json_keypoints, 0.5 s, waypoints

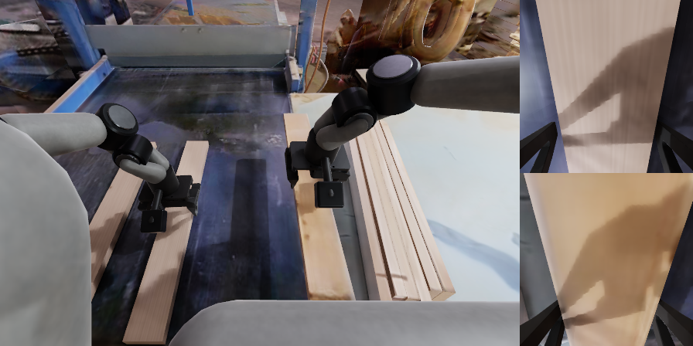R 425 -43 108, 12 5 -99, -4 100 5, 67. L 424 254 4, 0 -7 -100, -1 100 -7, 80. Base. Camera 64 60 505, 70 0 -71, 0 -100 0
{"right": {"points": [410.5, -49.4, 227.0, 426.2, -86.1, 105.9, 422.9, 0.4, 110.2]}, "left": {"points": [424.7, 262.2, 123.9, 424.0, 303.6, 0.7, 424.8, 203.9, 7.7]}, "base": [0.0, 0.0, 0.000]}

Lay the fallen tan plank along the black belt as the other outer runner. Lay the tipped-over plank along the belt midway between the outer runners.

{"right": {"points": [407.9, 0.5, 203.2, 421.7, -15.3, 82.9, 420.0, 30.1, 85.3]}, "left": {"points": [425.5, 262.6, 124.6, 425.5, 304.9, 1.4, 426.2, 203.7, 8.4]}}
